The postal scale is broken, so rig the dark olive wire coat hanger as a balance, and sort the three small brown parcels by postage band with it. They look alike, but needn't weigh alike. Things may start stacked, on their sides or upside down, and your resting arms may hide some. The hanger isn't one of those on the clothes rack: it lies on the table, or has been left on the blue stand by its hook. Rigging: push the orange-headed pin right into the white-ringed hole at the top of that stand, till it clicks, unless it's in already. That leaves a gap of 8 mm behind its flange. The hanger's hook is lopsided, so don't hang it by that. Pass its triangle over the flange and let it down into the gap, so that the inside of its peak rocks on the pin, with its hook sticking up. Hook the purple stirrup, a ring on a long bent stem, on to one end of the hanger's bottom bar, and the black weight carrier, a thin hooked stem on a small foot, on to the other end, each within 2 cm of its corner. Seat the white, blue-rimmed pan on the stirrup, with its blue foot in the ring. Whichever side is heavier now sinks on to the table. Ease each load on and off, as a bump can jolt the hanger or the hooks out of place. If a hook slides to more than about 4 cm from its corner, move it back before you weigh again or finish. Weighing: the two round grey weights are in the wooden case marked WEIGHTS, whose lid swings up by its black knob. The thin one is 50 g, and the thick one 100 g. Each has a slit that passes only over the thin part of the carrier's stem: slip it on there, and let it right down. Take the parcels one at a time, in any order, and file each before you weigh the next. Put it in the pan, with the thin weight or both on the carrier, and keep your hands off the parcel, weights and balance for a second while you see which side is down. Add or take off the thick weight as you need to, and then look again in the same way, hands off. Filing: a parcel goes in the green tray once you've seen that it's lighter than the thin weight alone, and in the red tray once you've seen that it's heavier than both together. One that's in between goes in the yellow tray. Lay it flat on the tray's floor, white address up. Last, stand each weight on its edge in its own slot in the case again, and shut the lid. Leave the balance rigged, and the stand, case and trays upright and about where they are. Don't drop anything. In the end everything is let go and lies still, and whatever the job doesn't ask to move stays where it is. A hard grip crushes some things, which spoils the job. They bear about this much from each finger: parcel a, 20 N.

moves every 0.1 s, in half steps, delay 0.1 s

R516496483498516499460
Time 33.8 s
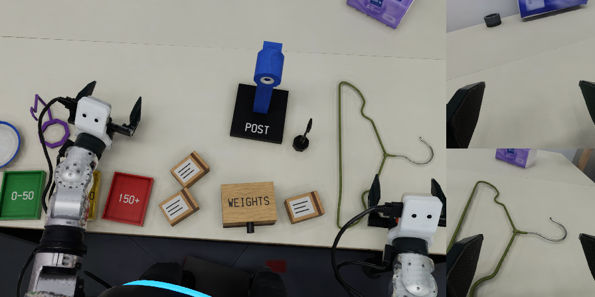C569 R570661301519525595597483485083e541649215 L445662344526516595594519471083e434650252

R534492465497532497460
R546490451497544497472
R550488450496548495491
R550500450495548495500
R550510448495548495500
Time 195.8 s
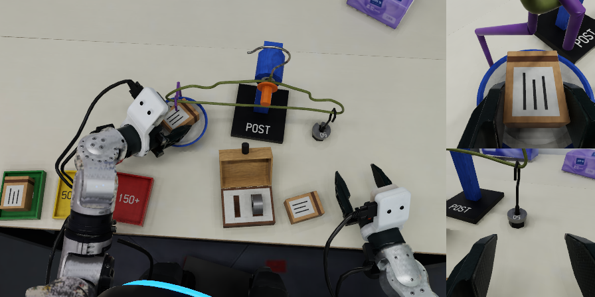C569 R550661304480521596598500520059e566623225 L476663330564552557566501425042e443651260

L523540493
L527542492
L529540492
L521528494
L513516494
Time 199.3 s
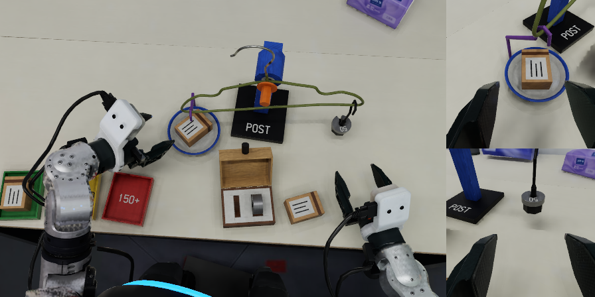C569 R550661304480521596598500520059e566623225 L469656321564551557566501425057e437651256

L496500499
L496500499
L496502501
hold
hold
hold
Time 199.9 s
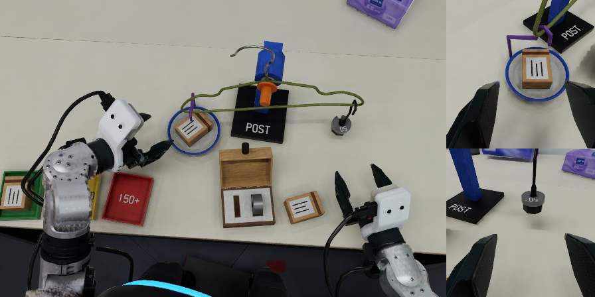C569 R550661304480521596598500520059e566623225 L468656321564551557566501425057e437651256

hold
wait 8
R491498498493494491493 L480478489
R480494495487486483493 L461458480
R473494493484484480494 L454448476
R468498490484482480500 L453446474
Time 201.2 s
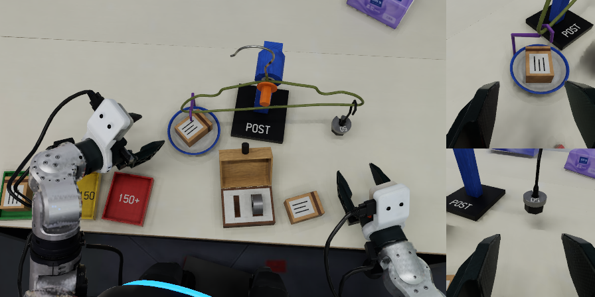C569 R549660304478526594597495524052e567620226 L464652320564552557566501425057e433649256

R468498490482480480500 L451444473
R471496492484482480500 L451446474
R466496489481480476500 L470466484
R461496486477476471500 L487486491e477486494
R461494486474474468500 L497498497e483490492
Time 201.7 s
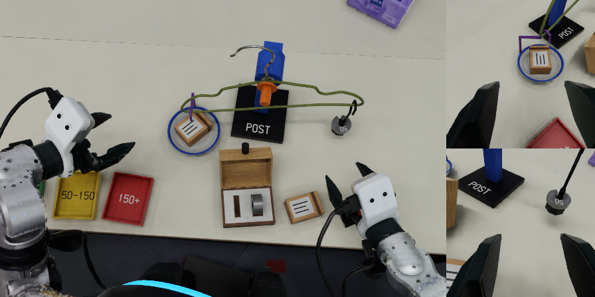C569 R543658303471541587591484538051e569612227 L455643315564552557566501425057e426644257

R460498484472472468500
R462500482472474468500
R463500481472474468500 L496498501
R465500481472476466500 L497498503
R466502483472476468500
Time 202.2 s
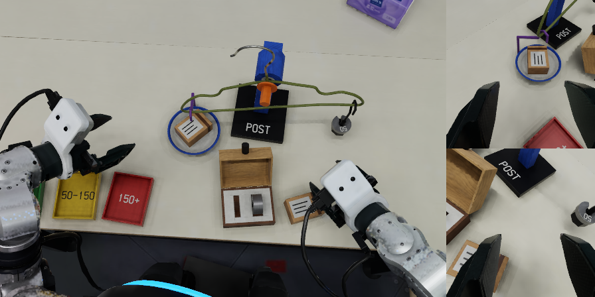C569 R535656301467560573577473557051e569606230 L456642314565551556565500424057e424644256

R464504483472476468500
R466506483472476468500
R470508482472476466500
R472510481472476466500
R474512481472478466500 Le490494495
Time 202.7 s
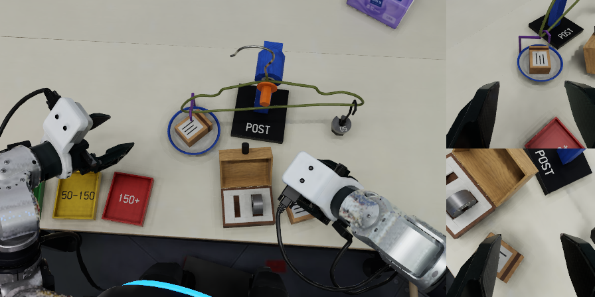C569 R526655298472581552555469578051e566603243 L455642315564551557566500425057e424643256

R474512482472478466500 Le490494495
R477514484474478466500
R478514488474480466500
R478516490476480465500
R479514491476480465500
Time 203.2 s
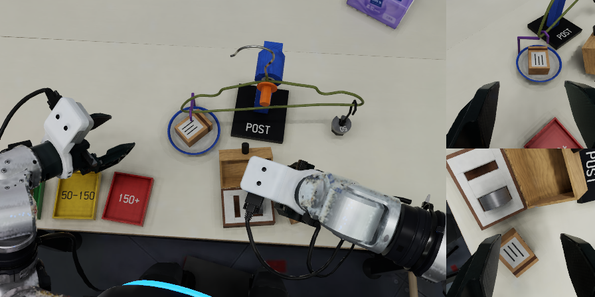C569 R518657294485594530530476592051e557600258 L455642314565551556566500425057e423643256

R482512495477480465500
R480512497477478465500
R483512499480480468500
R485510500484484471500
R488506503487488477500
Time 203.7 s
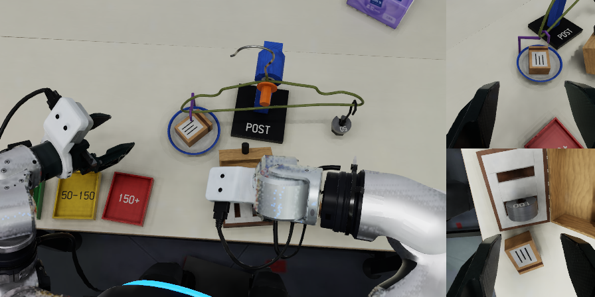C569 R512660291504599511508489599051e542596270 L455642315565551557566500425057e423643256

R493502506494492485500
R496500507497494488500
R493500506497492488500
R487500506496490485500
R490500507494490485500
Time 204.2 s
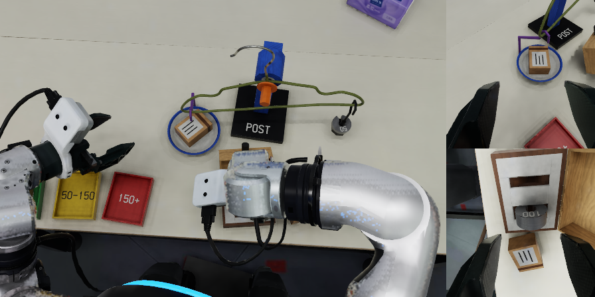C569 R509661290514599503499497600051e533594273 L455642315565551557566500425057e422643256

R492500509496492487500
R499498511500496492500
R501496510
R501494512
R501494512
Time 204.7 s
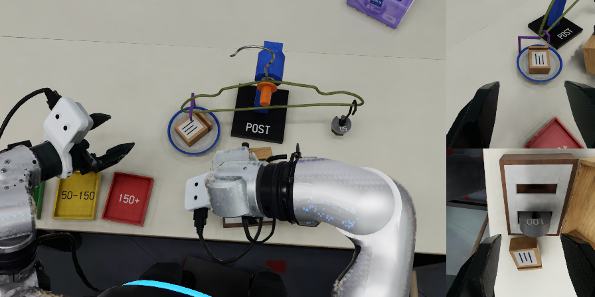C569 R508662289520598499494502600051e528594274 L455642315564551557566500425057e422643256

R501494512
R501494510
R500496508
R501498504
R501498504
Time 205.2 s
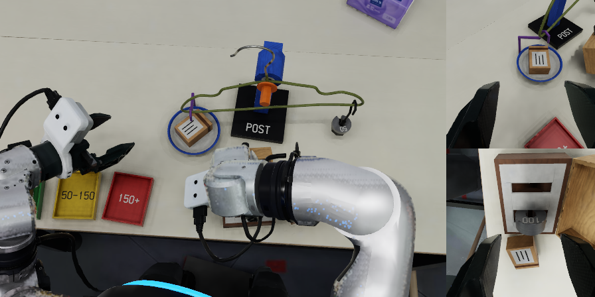C569 R507662290520598501494500600051e528593274 L455642315564551557566500425057e422643256

hold
hold
hold
hold
R504516499
R506528500501498504500
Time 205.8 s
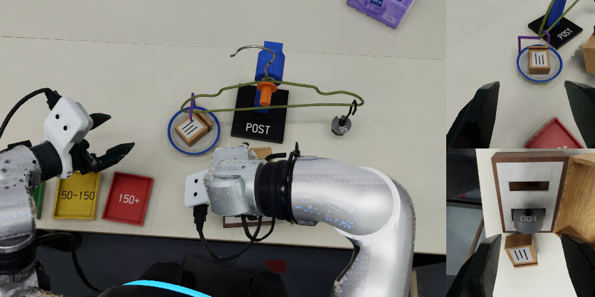C569 R508661291520598501494500600051e527593274 L455642315564551557566500425057e422643256

R508534500
R506528500
R506522498
R504520499
R504520499
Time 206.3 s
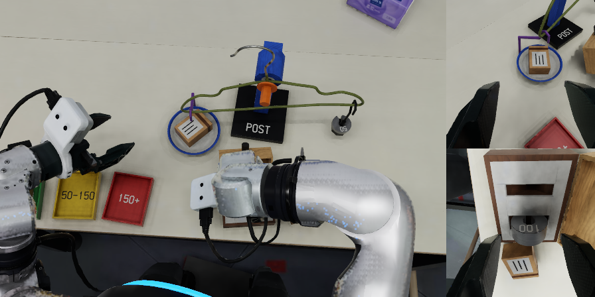C569 R509667291519598502494499600051e529597274 L455642315564551557566500425057e422643256

R504520499
R504520499
R502518499499500502500
R499512498
R499506498
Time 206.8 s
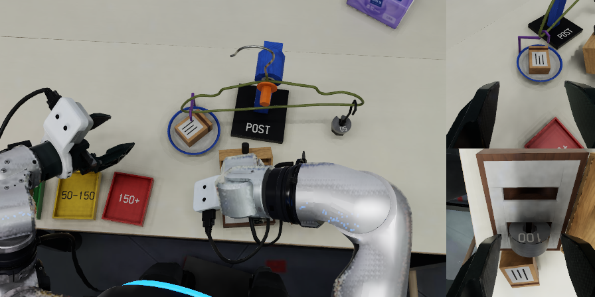C569 R510670291519598502493499600051e530599274 L455642315564551557566500425057e422643256

R499502498498500501493
R499502498498500501493
R501502498500500500486
R499502498500500500486
R499502498500500500486
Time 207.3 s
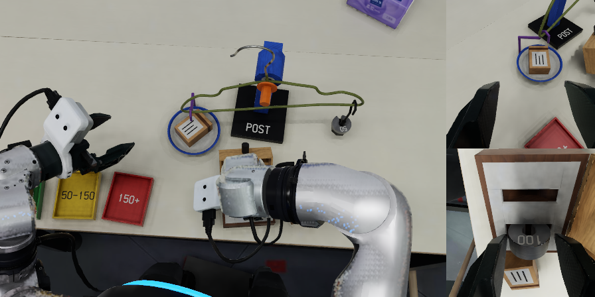C569 R510671291518598502493500600038e530600274 L455642315564551557566500425057e422643256

R500500500500500500486
R500500500500500500486
R500500500500500500493
R500500500500500500493
R500500500500500500493
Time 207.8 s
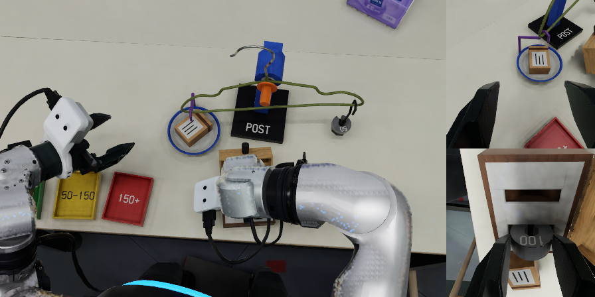C569 R510671291518598501493500600034e530600274 L455642315564551557566500425057e422643256

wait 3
R499498502500498500490
R499494502502496499490
R499490504
R500486506502494499490
R499476504504488499490
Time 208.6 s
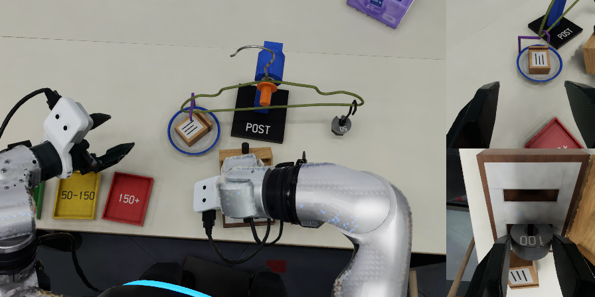C569 R510670291518598502492499600034e530599274 L455642315564551557566500425057e422643256

R501468502506484498490
R504456501511482503490
R507448502514482506490
R512460505518494518490
R515478502520508526490
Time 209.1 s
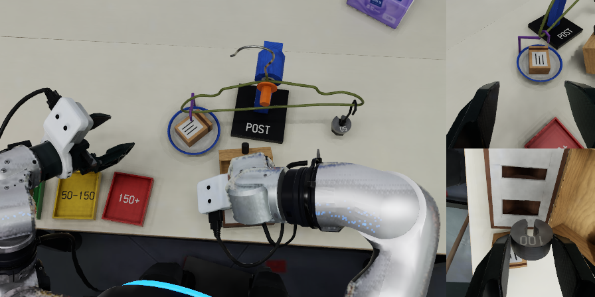C569 R512662293515598512483491598034e535593272 L455642315564551557566500425057e422643256

R520492503520520532490
R518496499518522532490
R516492504518522534490
R516492506520522534490
R514490506521522536490
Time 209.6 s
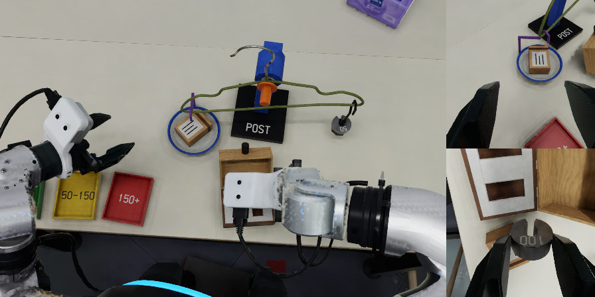C569 R518661294497596526504474596034e550596264 L455642315564551557566500425057e422643256

R512490507521522536490
R513488509521520536490
R511488509523520537490
R512486511523520537490e540526437
R510486512523520537490
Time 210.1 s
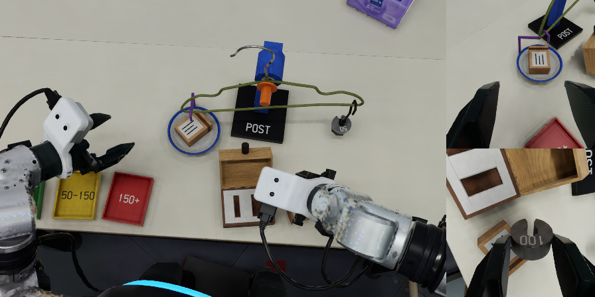C569 R524661295481589542531465588034e562601251 L455642315564551557566500425057e422643256

R511480516525520537490
R514476521529522535490
R513480517527522536490
R513480517527522536490
R518480518524522535490
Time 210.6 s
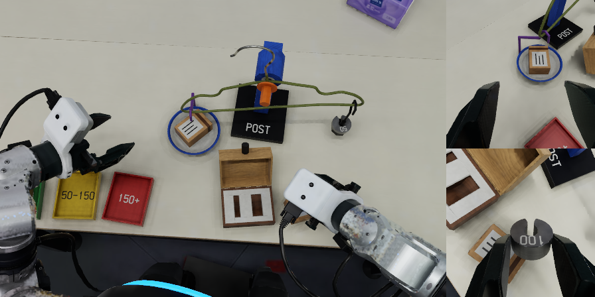C569 R528660296471576558554463576034e568604239 L455642315564551557566500425057e422643256

R518480520524520535490
R518482520524520533490
R518482520523520531490
R518480520521520529490
R519480522521518529490
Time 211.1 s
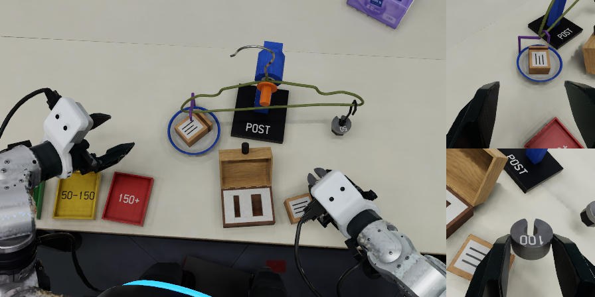C569 R534660299467559574574468559034e569607232 L455642315564551557566500425057e422643256

R521482523518518528490
R520484527518518528490
R521484529518518528490
R523484529518520528490
R525484530518518526490
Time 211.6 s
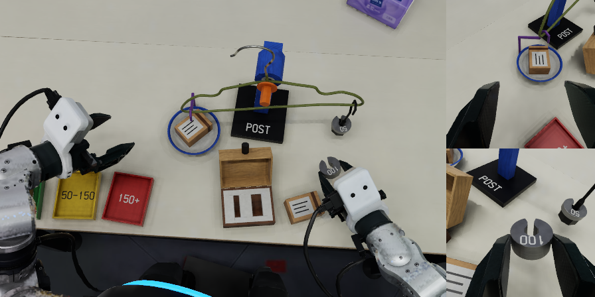C569 R539658305470543585588478542034e569612230 L455642315564551557566500425057e422643256

R524484533517516524490
R523484535515514523490
R523486535514514521490
R522486533514514519490
R521488529511512516490
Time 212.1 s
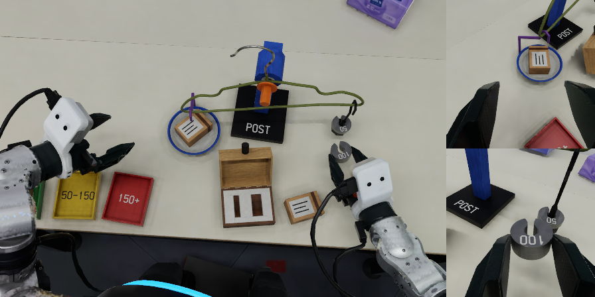C569 R544658312475530592595488529034e567618232 L455642315564551557566500425057e422643256

R517486524510508514490
R514486519508506512490
R511486518510506512490
R511488516507506510490
R509488516507506510490
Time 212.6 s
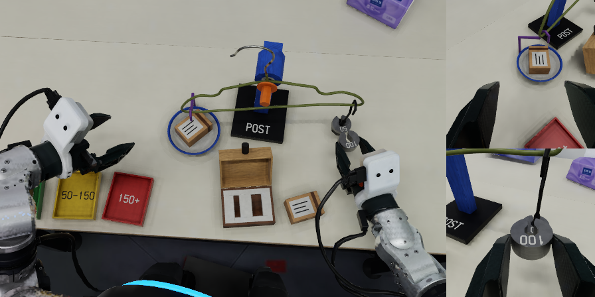C569 R547657316479524595597494523034e566621234 L455642315564551557566500425057e422643256

R509488516507504509490
R505488511506502507490
R502486508505500505490
R501484504505500505490
R499486502505500503490
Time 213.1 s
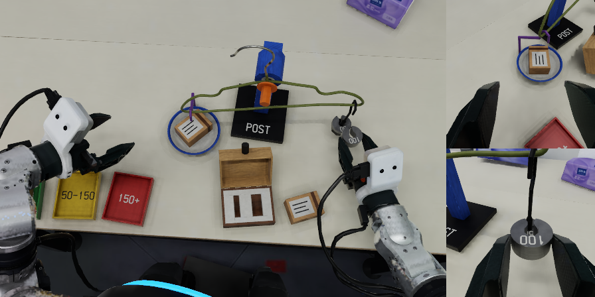C569 R549657318481522596598497520034e565623235 L455642315564551557566500425057e422643256

R497486503
R496488501
R496490501
R496492501
hold
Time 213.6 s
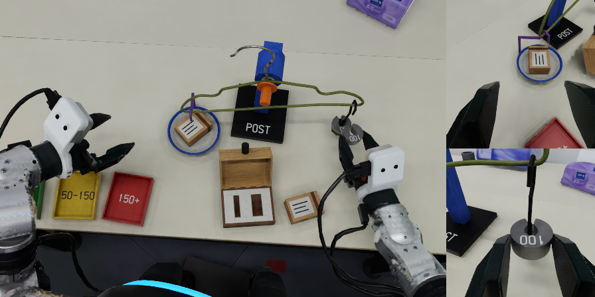C569 R549656319481520596598498520034e565623235 L455642315564551557566500425057e422643256

hold
hold
hold
R501496504499502502490
R502492508495504504490
R499494519494504502490
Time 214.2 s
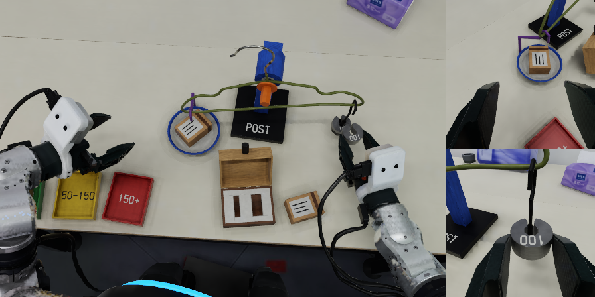C569 R548655319481519596598498520034e565623235 L455642315564551557566500425057e422643256

R496496528
R494500531
R499502527
R500500523
R501500516
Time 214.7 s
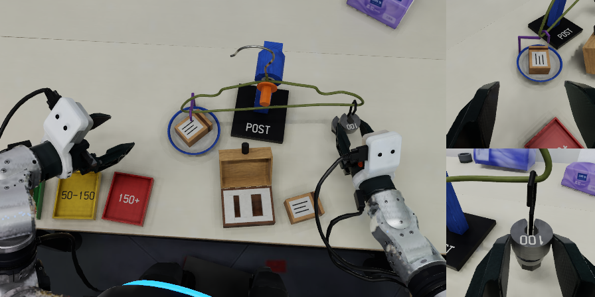C569 R547655324483521596598500518034e564623239 L455642315564551557566500425057e422643256

R500500515
R499500517
R497498520
R499498519
R502498514
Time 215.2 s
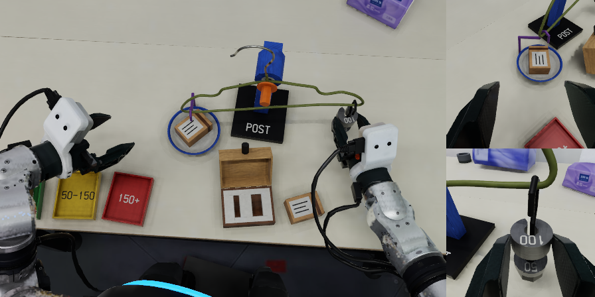C569 R547655327483522596598500518034e563624241 L455642315564551557566500425057e422643256

R500498508
R500496506
R499496504
R499496504
R499496504
R499496504
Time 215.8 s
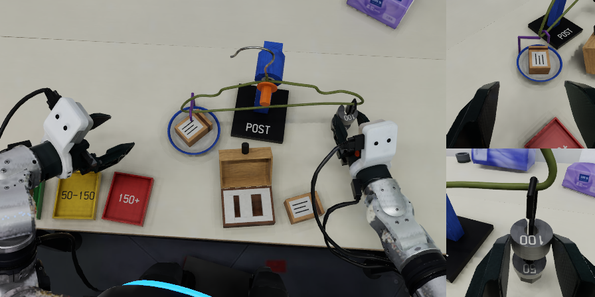C569 R547655328483522596598500518034e562624242 L455642315564551557566500425057e422643256

hold
hold
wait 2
R501520498
R500538494
R498548492
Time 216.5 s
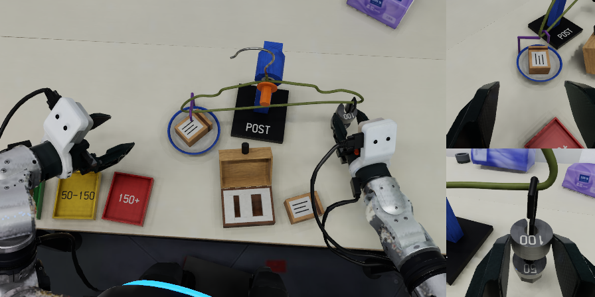C569 R547655328483522596598500518034e562624243 L455642315564551557566500425057e422643256

R495548491
R490542495
R486542496
R490532495
R496520493
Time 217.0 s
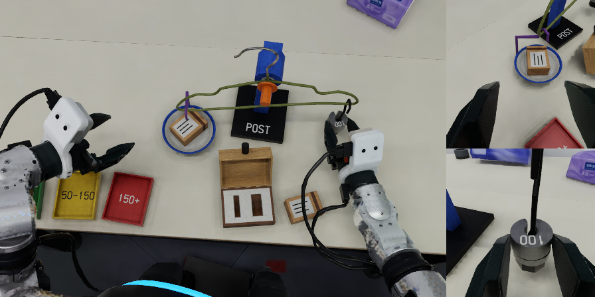C569 R545664328483520596599501517034e558630244 L455642315564551557566500425057e422643256

R500510492499498496526
R498510492499498498526
R498512492499498496519
R500514492
R496510493
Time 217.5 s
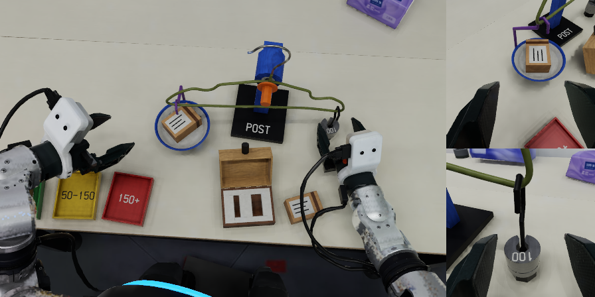C569 R545664328484520597599500517058e557631244 L455642315564551557566500425057e422643256

R496508495
R499504498
R503498482
R506494469
R504490462
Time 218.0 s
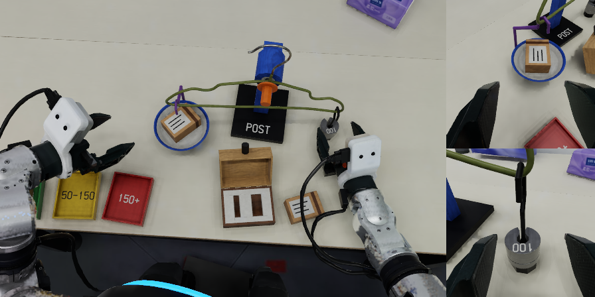C569 R545666327483521596598499517058e558631244 L455642315564551557566500425057e422643256

R496490478
R495492483
R498494484
R501494481
R501492483
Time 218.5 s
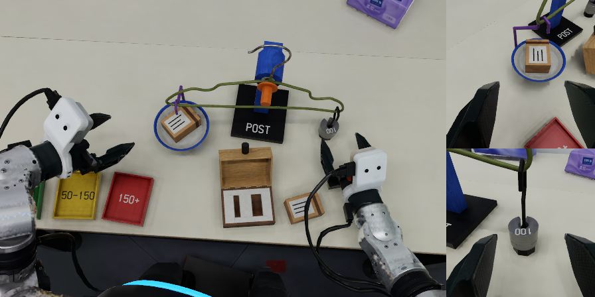C569 R546665320483521596598499518058e561629238 L455642315564551557566500425057e422643256

R501494483
R501494483
R499496484
R499496490
R499498496
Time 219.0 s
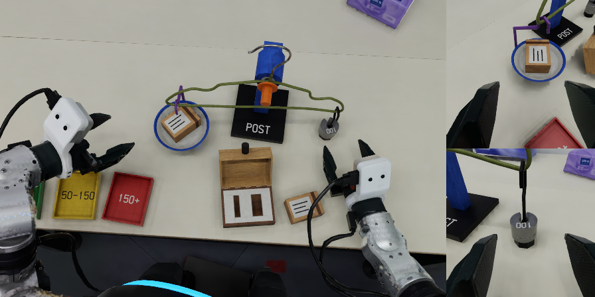C569 R547664317483521596598499518058e563628235 L455642315564551557566500425057e423643256

hold
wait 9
R504488478 L519522509497502503500
R507478460 L537540519492504509500
R507470452 L546550522491506511500
R496476470 L530536516495502510500
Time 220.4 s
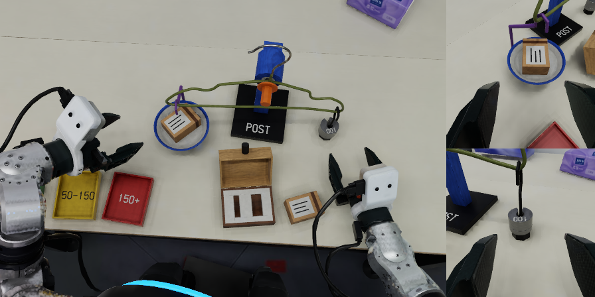C569 R548662312484522596599498517058e565625232 L459646316564554554565500424057e424643257

R494486487 L527532513494502508500
R494496500 L525526514496502507500
L525526514495502505500
L520524511497502505500
L515518510
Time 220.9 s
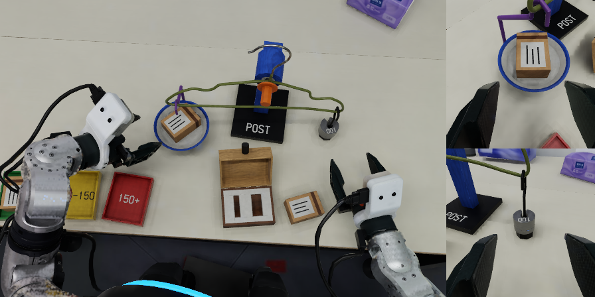C569 R548659309483521596598499518058e566623230 L464652319563559551563499423057e427644260

L515514508499502504500
L513510509
L513508509
L511510509499500502500
L512506507
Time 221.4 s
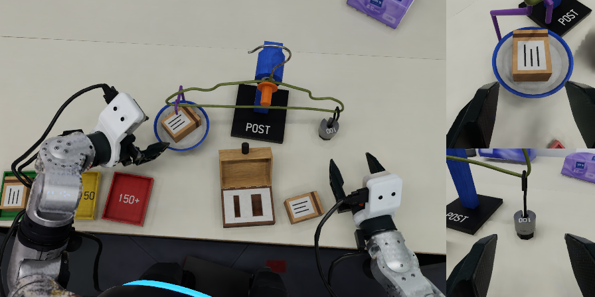C569 R548659309483521596598499518058e566623230 L467656320562562549562499422057e428644262

L508504506
L503500503
L501498504
L503496503
L503496503
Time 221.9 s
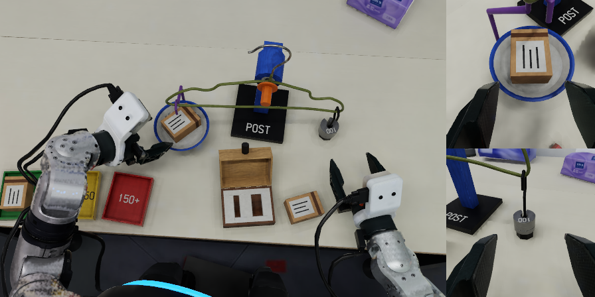C569 R548659309483521596598499518058e566623230 L468657321561563548562499422057e429645262

L501496502
hold
hold
L513508509
L521516515504498499500
L524522518
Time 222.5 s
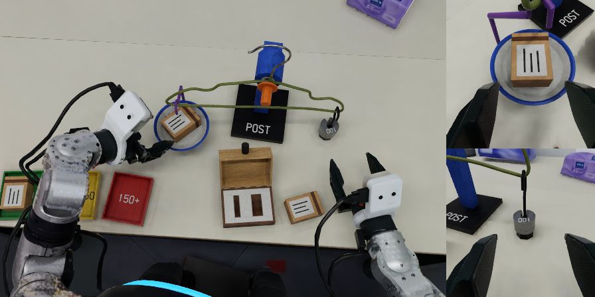C569 R548659309483521596598499518058e566623230 L469657322561562549562500422057e430645263

L516520514
L514516513
L513514509
L513512509
L510512507
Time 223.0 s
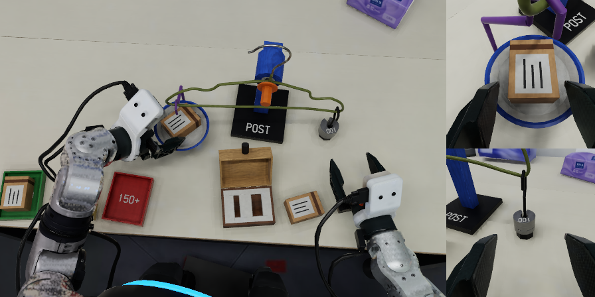C569 R548659309483521596598499518058e566623230 L473661324561561550563501422057e434646263

L511512509
L510512507
L507508504
L504504501
L504500501502500499495
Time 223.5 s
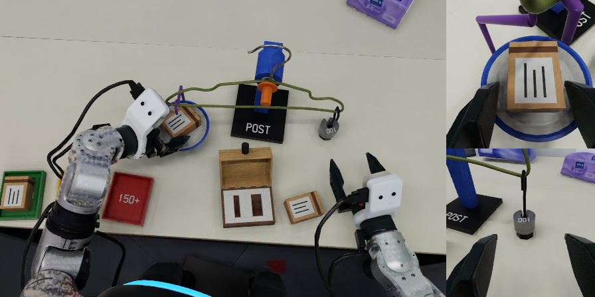C569 R548659309483521596598499518058e566623230 L475663326561562550563501422057e435647264

L504500501499500498495
L504500499499502498492
L502500499500502500492
L500500500500502500492
L499500498500500500492
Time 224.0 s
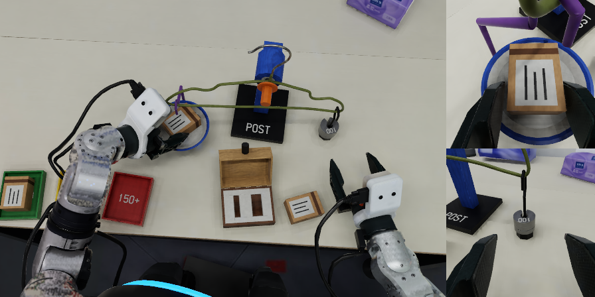C569 R548659309483521596598499518058e566623230 L475663326561561550563501423046e435647264

L499500498500500500492
L502500499500500500492
L501500498499500498495
L502500499500500500495
L502500499500500500506
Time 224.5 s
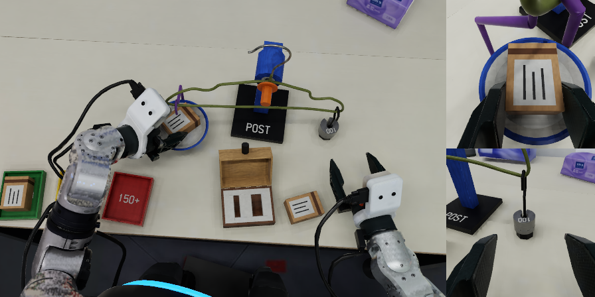C569 R548659309483521596598499518058e566623230 L475663326561561550563501422042e435647264

hold
hold
hold
L500480500
L500460500
L500464500
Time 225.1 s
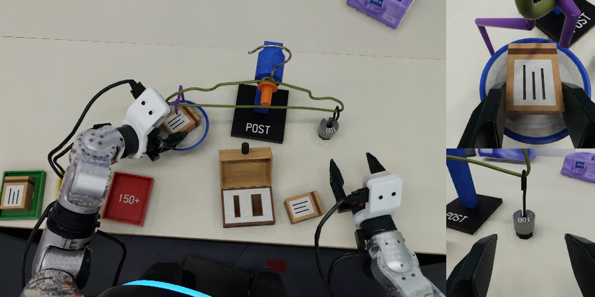C569 R548659309483521596598499518058e566623230 L475663326561562550563501423042e435647264

L500480500
L482496474
L465496452
L469494459
L469488459
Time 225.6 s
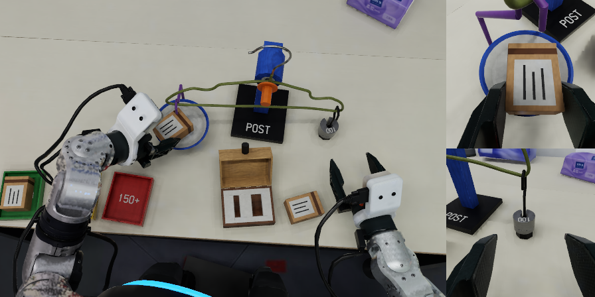C569 R548659309483521596598499518058e566623230 L471659321560563550563500423042e432646262

L463490452
L468492459
L463492465506496498500
L452498462506490500500
L455502467504490501500
